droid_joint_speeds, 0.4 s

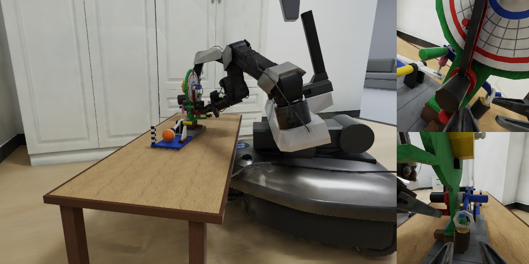R joints 3 140 -84 20 73 -96, 373 -144 385, -8 96 -26, 100 8 0, 31. L joints -68 153 -77 -60 68 -45, 317 -81 396, 92 4 -40, 24 -85 46, 0. Camera 76 1048 600, 21 -95 -25, -98 -21 0

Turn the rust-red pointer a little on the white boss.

[0.00, 0.00, 0.00, 0.00, 0.00, 0.00, 0.68, 0.00, 0.00, 0.00, 0.01, 0.00, 0.00, 1.00]
